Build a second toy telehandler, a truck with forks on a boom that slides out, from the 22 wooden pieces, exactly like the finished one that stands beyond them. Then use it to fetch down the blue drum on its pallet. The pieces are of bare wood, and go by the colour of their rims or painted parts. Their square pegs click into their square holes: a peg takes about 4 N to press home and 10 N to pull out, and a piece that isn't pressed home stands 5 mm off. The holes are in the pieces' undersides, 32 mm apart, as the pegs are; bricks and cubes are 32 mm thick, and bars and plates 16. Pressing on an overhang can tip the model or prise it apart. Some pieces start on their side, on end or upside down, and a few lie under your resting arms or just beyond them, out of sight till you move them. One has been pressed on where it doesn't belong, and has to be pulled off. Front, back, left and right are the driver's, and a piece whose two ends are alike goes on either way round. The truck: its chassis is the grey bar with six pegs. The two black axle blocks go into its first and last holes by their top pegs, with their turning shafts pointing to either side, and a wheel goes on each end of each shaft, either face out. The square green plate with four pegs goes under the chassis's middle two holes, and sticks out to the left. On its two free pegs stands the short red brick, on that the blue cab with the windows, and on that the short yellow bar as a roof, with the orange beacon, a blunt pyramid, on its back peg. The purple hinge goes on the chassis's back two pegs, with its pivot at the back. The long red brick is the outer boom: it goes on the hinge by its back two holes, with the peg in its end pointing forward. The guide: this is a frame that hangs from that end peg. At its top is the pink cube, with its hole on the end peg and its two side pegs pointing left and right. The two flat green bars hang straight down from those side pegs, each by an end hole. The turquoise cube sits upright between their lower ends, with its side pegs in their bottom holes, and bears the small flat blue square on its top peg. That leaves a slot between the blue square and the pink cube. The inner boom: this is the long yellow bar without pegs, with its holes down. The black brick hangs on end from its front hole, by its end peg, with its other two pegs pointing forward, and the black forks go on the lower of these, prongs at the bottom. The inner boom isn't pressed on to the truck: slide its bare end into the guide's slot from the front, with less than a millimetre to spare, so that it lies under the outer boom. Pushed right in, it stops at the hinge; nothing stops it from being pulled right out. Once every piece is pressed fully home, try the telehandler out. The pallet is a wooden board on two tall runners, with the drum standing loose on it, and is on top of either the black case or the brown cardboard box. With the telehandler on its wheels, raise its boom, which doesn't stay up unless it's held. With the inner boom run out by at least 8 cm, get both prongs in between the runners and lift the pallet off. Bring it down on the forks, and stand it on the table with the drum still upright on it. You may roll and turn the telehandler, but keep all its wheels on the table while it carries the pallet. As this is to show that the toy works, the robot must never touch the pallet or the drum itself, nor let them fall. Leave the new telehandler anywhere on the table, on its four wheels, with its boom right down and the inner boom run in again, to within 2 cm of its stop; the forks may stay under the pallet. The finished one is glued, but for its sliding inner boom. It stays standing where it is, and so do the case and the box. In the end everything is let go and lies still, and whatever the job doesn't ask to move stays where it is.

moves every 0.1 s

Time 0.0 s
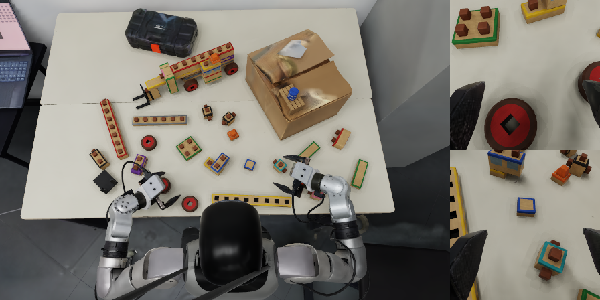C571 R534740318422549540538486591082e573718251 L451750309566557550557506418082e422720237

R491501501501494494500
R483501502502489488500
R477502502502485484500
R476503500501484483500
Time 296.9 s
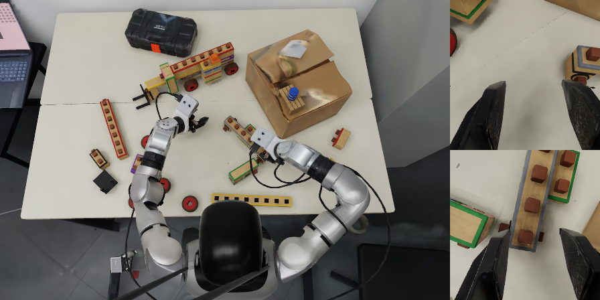C571 R524744336469588535557488581042e565683288 L474743366556559558576490436047e441708293

R496503501493520509500
R496504501493520509500
R496502501495513507500
R497499501498507505500e501508500
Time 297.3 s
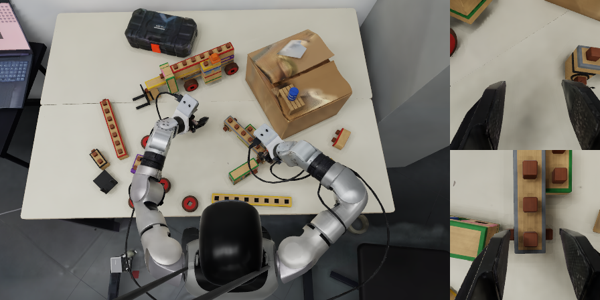C571 R524746336469589535572498569042e565685289 L474743366556559558576490436047e441708293

R497497502500502502500e501506500
R496496502
R497495504
R498497503
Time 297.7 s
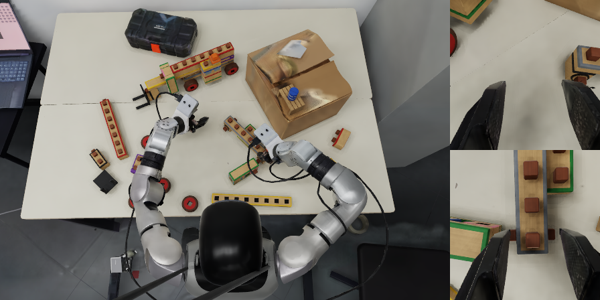C571 R524746336469589534574500568042e565686289 L474743366556559558576490436047e441708293

R498497502
R498498502
hold
hold
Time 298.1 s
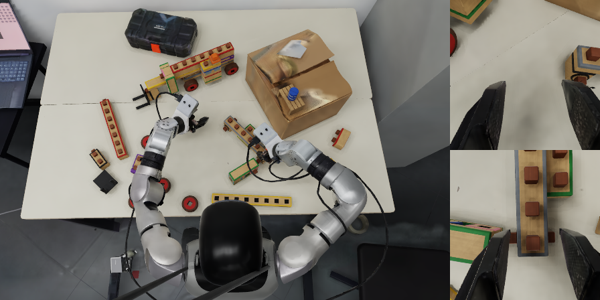C571 R523746336468588535574500568042e565687289 L474743366556559558576490436047e441708293

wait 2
R498500502501499501500
R495499504502498502500
R493504505
R493510505
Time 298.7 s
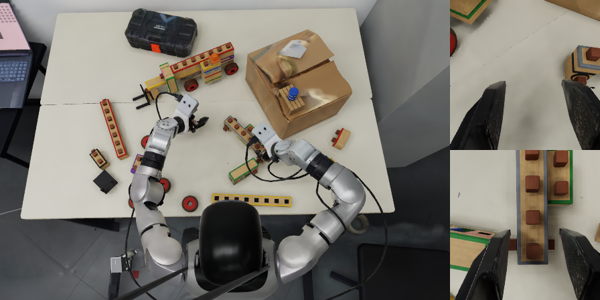C571 R521746338466587537572499569042e564687290 L474743366556559558576490436047e441708293

R497509504
R499509504
R499510503
R498511502
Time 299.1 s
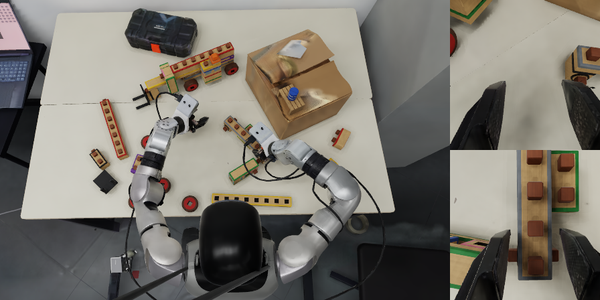C571 R520749339466586537572499569042e563689291 L474743366556559558576490436047e441708293

R500508502
R499507502
R499508502
R499507501
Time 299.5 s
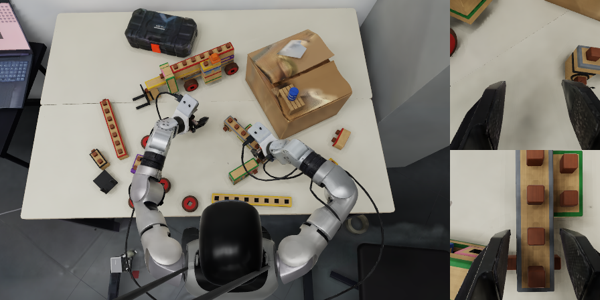C571 R519751340466586537573499569042e561691292 L474743366556559558576490436047e441708293

R500506501
R500506501
R500505500
R501503499
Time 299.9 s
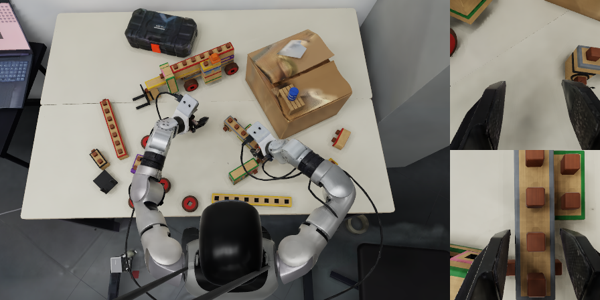C571 R518753341466586537573499569042e561692293 L474743366556559558576490436047e441708293

R501502499499500500460
R501502498499500500460
R502502499499500500469
R501502499499500500469
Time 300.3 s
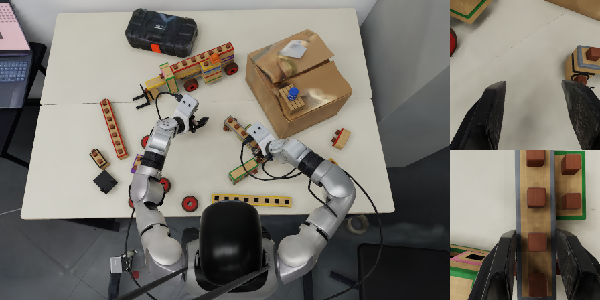C571 R518753341466586537573500569031e561692293 L474743366556559558576490436047e441708293

R501502499499500499469
R501502499
R501502498
R501502498
R501502498
R501502498
R501501498
R501501498
R501501499
hold
R501494499 L486503494498499503500
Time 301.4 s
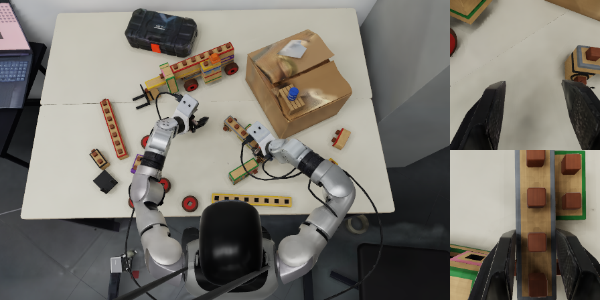C571 R518753341466586537572500569031e561692293 L474743366556559558576490436047e441708293

R501487499500500501490 L473507488496499505500
R500481499 L466510483494500507500
R502472497503498504490 L467509480493500506500
R502463495506497507490 L466506479493499506500
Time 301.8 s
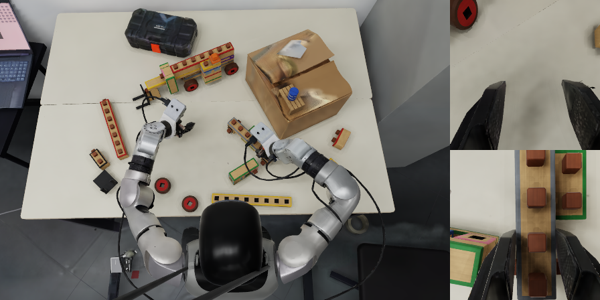C571 R521750338468588534572500569031e562689291 L463745362550566556578493438047e435707290

R504459493507496509490 L466505479493499506500
R504464487508494511490 L468503479493499506528
R507467484510493512490 L467503478493498506528
R510469484512492512490 L465503478493497506516
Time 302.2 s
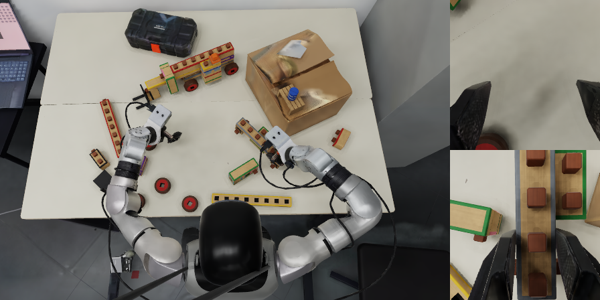C571 R529740332459583539571502571031e572683280 L448745354542575551580496441073e428704285

R501476491510492509490 L465505479493496505500
R493483500508494506490 L465507480493495505500
R490489505505496504490 L466508481493495505500
R496491506505499502490 L476506487495496504500
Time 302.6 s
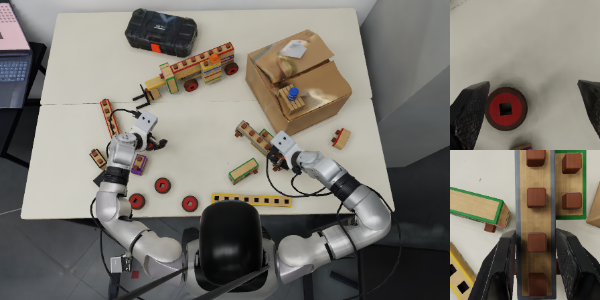C571 R530737329453579540567502574031e574682275 L436746348535581548583497445074e423701281

R497491506504499502490 L480509490496496504500
R496491506504499502490 L481511491496496504500
R497493505503499502490 L479511492496496504500
R498495504 L480509493497496504500
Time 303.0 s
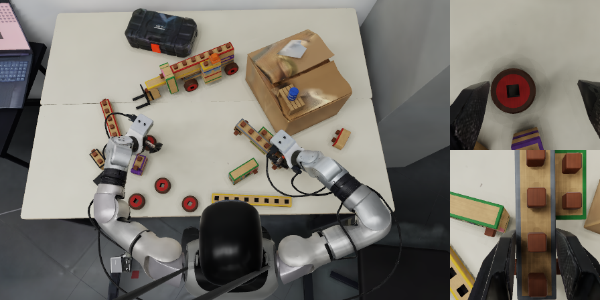C571 R529736330452577541566502575031e575682274 L433748346531583546585497447074e423701280

R499497503 L481508494497496504500
L484507495498496503500
L485507495498497503500
L486506496498497503500
